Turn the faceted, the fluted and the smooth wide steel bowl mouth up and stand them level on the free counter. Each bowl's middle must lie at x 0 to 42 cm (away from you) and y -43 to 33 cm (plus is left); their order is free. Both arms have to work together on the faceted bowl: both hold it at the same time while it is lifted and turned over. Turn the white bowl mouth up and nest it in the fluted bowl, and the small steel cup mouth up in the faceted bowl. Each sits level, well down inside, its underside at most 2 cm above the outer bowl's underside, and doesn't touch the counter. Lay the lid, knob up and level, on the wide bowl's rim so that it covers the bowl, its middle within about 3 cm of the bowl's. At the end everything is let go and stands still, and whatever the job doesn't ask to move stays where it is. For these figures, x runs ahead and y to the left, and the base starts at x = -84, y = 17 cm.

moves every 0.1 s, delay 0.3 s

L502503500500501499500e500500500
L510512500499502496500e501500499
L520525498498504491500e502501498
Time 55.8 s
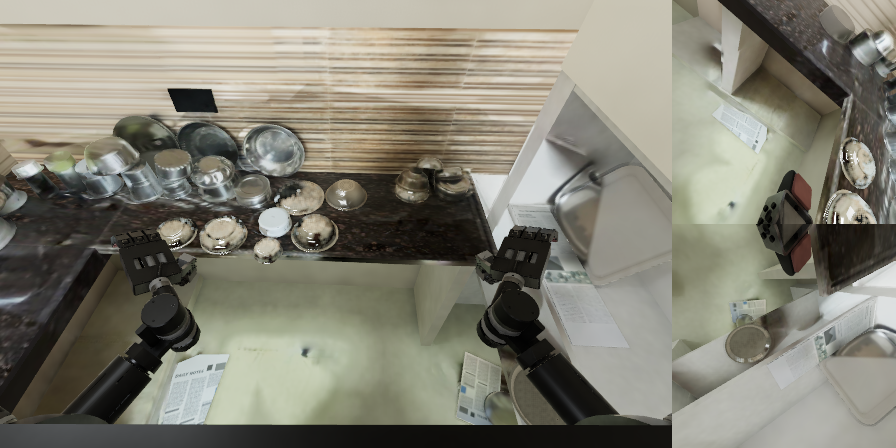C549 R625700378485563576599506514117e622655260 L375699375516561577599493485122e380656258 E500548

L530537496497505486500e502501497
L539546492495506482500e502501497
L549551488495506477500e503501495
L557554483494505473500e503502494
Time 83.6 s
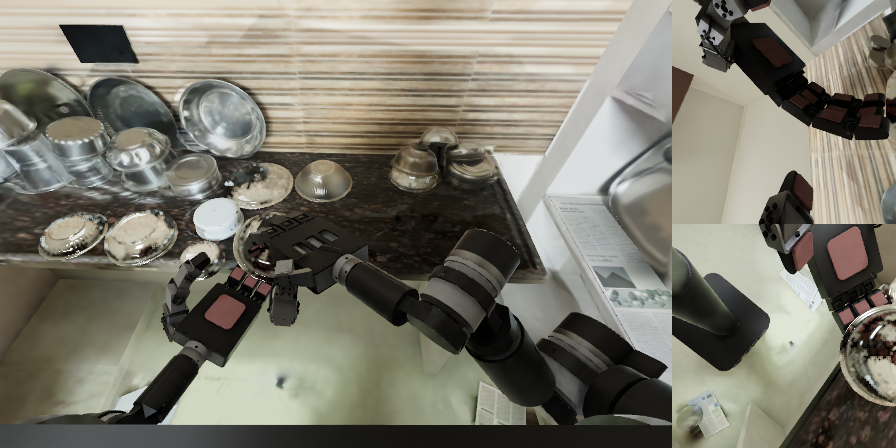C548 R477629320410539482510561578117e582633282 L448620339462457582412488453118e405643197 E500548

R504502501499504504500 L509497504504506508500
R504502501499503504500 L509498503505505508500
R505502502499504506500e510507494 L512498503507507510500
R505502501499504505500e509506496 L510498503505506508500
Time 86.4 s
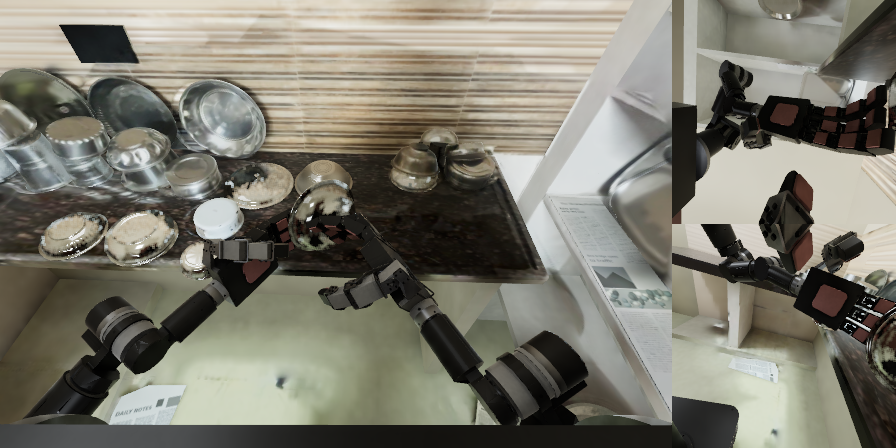C548 R495627326411459522480576563117e604653237 L481621342550420532426441468118e365649252 E500548

R510497502494502516500 L507502499504502503500
R510498502493502516500 L507502499504502503500
R509499502494501514500 L506502499504501503500
R508500501495501512500 L505502500503501502500
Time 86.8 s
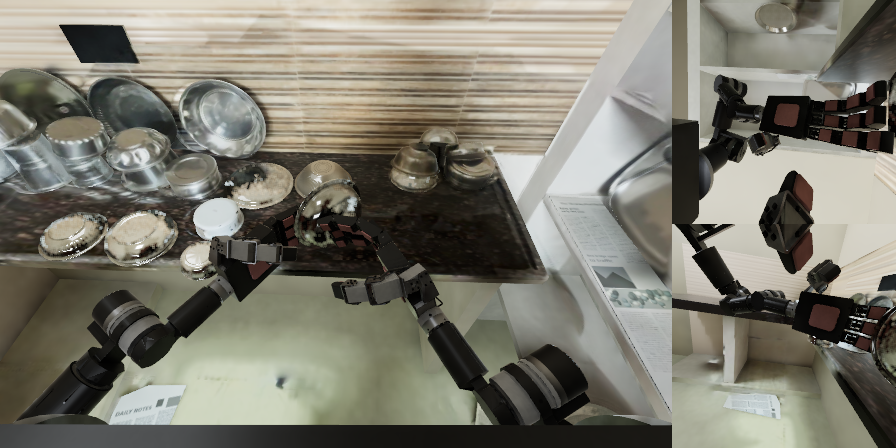C548 R499624327425441529464574557117e604653227 L484622341556421525429439465118e364648257 E500548

R508500502496501512500 L505501500503501502500
R508499502496501512500 L505501499503501502500
R508500502495501512500 L505502499503501502500
R508500502495501513500 L505502499503501502500
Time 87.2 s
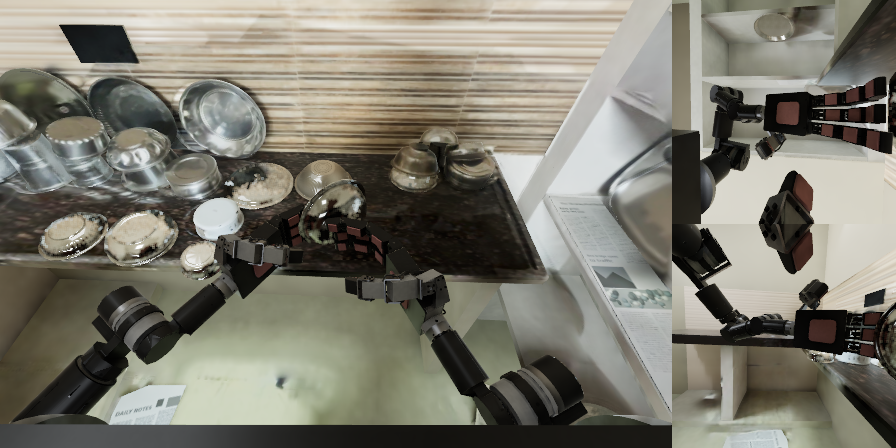C548 R503623327440428535449568552117e603652220 L487623341559422519431438463118e364647259 E500548

R509500502495501512500 L504502499503501502500
R509500502495501512500 L504502499503501502500
R509501502495501513500 L505502499503502502500
R510502502495501513500 L506502500503502502500
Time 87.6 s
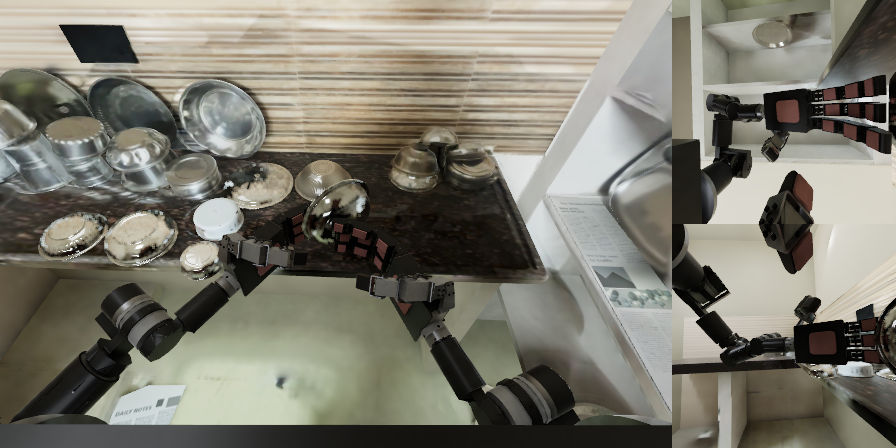C548 R507622328455421541437561548117e601651215 L489624341562423515432438461118e364646261 E500548

R508501501496501511500 L505502500503501501500
R507502501497501510500 L504502499502500501500
R507502501497501510500 L504502499502501502500
R507502501497501509500 L504502499503501502500
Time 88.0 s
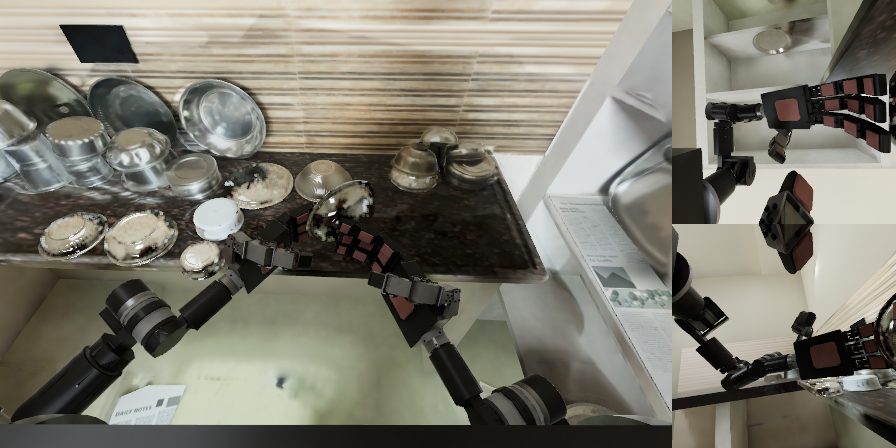C548 R511622329472416547427551546117e599650212 L491625341565424510433437460118e364646264 E500548

R505501501498500506500 L503501500
R504501501498500506500 L502501500501501501500
R505501501498500506500 L503502499502501501500
R505502501498501505500 L503502499
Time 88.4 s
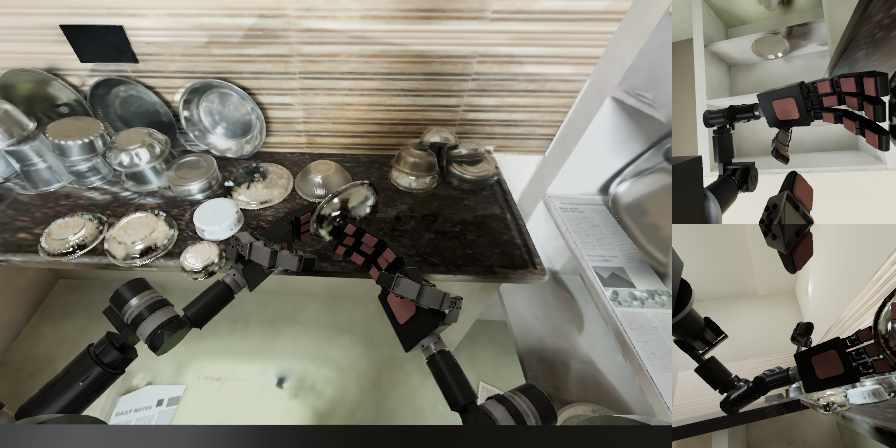C548 R514622329484415551421542545117e597649210 L492626340567426507434437458118e365645265 E500548

R504502501498501505500 L502501499501500501500
R503502500498500505500 L502501500502500501500
R503501500499500504500 L502501500
R503501500499500503500 L502501500501501501500
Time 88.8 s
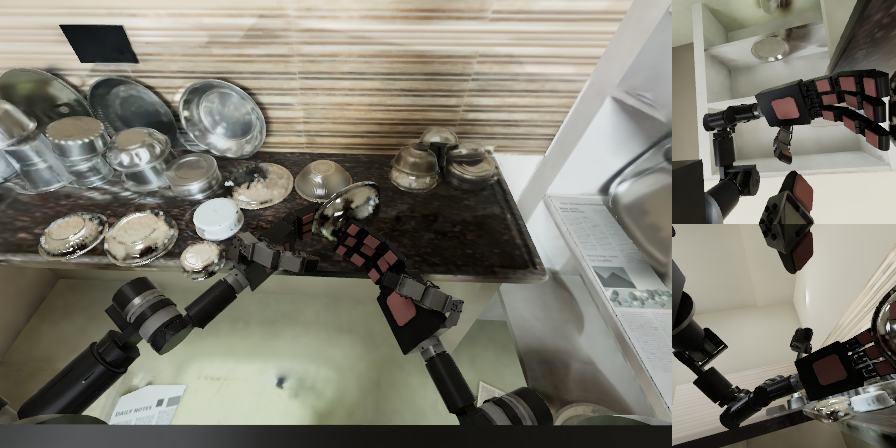C548 R516622330492416553418536544117e597649209 L493626340568427504435437457118e365645266 E500548

R502501500499500503500 L502501500
R502501500500500503500 L502501499
R502501501500500502500 L502501499501500500500
R502501501499500502500
